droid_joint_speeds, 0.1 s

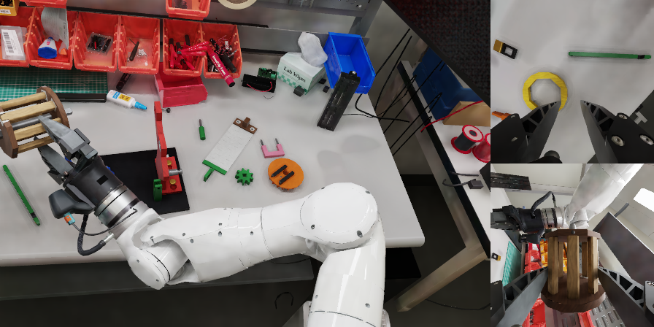R joints 9 -74 -34 -109 22 27 -58, 452 227 266, 54 77 32, -11 -31 94, 70. L joints 135 57 -87 -62 -81 21 -65, 477 451 77, 3 -2 -100, -74 -67 -1, 30. Camera -15 -8 858, 60 -15 -79, 0 -98 18

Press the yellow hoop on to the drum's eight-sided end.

[0.00, -0.02, 0.02, 0.04, 0.01, -0.02, 0.01, 0.65, 0.13, -0.01, -0.02, 0.12, 0.00, -0.04, -0.01, 0.63]
